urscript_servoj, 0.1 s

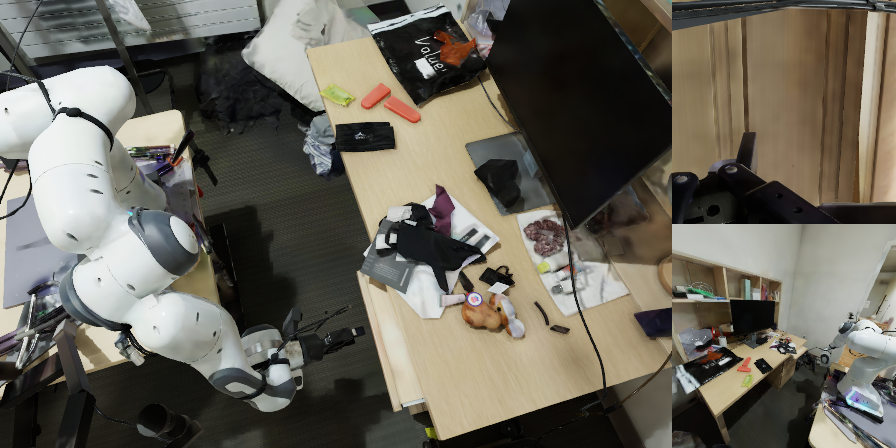R joints -81 85 17 -89 98 123 -84, 441 -421 -122, 97 2 -26, 26 -2 97, 87. Camera 308 -645 1024, 14 43 -89, 95 -30 0
servoj([-1.4147, 1.4773, 0.3033, -1.5600, 1.7018, 2.1478, -1.4605])
rq_move(3)

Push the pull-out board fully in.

servoj([-1.3988, 1.5640, 0.3233, -1.4544, 1.6850, 2.1122, -1.4510])
rq_move(0)
